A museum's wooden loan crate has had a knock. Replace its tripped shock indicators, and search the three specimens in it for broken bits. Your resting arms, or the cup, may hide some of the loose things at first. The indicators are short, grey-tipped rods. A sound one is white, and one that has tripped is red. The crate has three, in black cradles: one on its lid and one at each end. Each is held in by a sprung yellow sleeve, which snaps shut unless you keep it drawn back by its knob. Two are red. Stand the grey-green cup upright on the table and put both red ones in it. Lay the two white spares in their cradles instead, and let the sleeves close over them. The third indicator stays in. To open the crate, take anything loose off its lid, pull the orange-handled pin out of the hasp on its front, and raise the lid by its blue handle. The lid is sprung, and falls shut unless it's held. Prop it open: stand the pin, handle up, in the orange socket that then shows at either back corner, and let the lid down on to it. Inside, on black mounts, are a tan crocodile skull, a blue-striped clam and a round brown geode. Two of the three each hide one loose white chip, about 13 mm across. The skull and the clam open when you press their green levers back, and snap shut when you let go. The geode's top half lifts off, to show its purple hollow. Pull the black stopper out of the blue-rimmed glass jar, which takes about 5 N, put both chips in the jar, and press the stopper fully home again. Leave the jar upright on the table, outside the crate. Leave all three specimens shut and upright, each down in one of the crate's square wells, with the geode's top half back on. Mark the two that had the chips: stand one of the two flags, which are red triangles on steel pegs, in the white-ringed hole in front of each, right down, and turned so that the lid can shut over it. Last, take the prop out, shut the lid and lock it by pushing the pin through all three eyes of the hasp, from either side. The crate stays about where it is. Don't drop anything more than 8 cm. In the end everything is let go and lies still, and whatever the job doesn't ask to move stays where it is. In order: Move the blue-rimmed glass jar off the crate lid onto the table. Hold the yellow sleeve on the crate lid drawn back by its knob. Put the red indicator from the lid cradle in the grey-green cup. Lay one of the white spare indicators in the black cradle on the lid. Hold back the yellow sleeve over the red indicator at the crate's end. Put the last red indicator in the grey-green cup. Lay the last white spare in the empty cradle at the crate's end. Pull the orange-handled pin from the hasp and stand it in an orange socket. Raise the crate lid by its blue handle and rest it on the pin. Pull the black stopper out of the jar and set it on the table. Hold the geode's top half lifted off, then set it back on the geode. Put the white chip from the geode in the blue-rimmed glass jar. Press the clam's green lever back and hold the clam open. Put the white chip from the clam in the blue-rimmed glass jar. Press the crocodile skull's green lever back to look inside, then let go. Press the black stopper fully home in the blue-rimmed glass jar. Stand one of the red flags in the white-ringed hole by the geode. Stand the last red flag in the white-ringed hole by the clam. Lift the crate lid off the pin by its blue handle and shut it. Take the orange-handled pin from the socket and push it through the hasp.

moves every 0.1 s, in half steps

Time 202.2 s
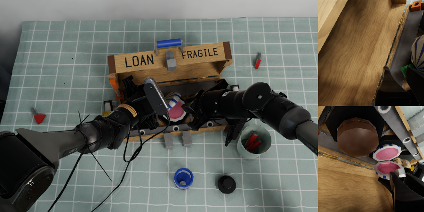C568 R512691326441576526447488416012 L493701341544558569545553428030

R500496500
R487494463500486498500 L506486499
R473494425497470496500 L514472500502500498500
R469498381495452491500 L520470495
R471506353492440487500 L525466490
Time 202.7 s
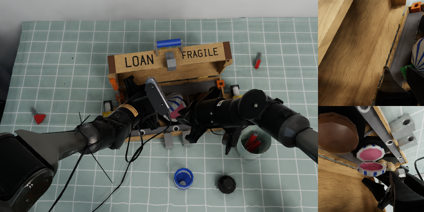C568 R507690315439578516462490408012 L494700341543558569545553428030

R486510338491434481500 L526464486
R499512335491432479500 L524462487
R512524355491442479500 L517444492
R521536378491450481500 L512426496
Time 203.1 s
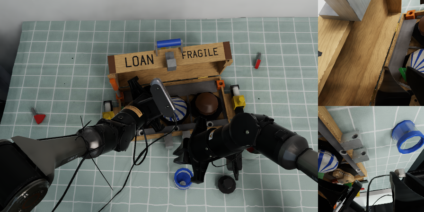C568 R506692291447584493496489401012 L496695339543558569544553428030

R520540425494470487500 L508426501
R513540460495484493500 L508436499
R508526483497494496500 L508456499
R505518491 L510470499501504496500
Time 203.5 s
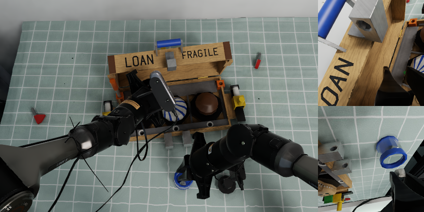C568 R508696284452586486505487401012 L496689339542558569545553428030

R501508496 L506486497499502496500
R499506496 L501498496500500498500
R499506496 L499498496
R499506496 L500496498
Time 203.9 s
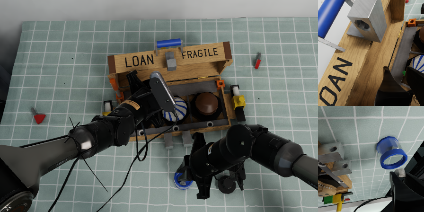C568 R508697284452586486505487401012 L496689339543558569545553428030

R499504496 L502494498
R499504496 L502492500
R501504496 L502492500
R501504496 L502492500
R499504496 L502492500
R499504496 L502492500
R499504496 L502492500
R501504496 L502492500
R501504496 L502492500
R501504496 L502492500
R501504496 L502492500
R502516498498502502500 L513490476504522514540
R504528499 L524490452508544529540
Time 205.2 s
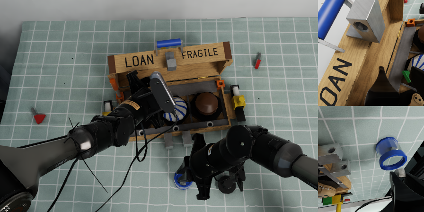C568 R508698283451586485505486401012 L497688337544559568540555426054

R502524502 L515490445514556542540
R502512502 L501492449519558550531
R503502506 L481508436512566559518
R503498506 L468524418506574570505
